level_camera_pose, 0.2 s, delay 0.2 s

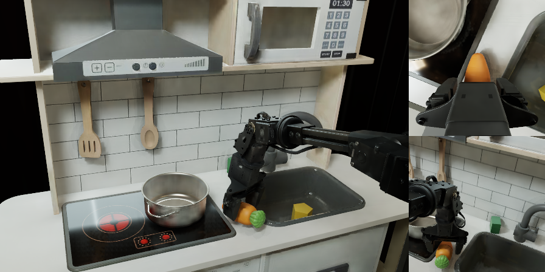R 82 382 585, -11 99 10, 69 0 72, 50. Camera 418, 1 39 92, 100 -4 0
R520596396489599510569500572050

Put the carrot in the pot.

R520598396489599510569500572000
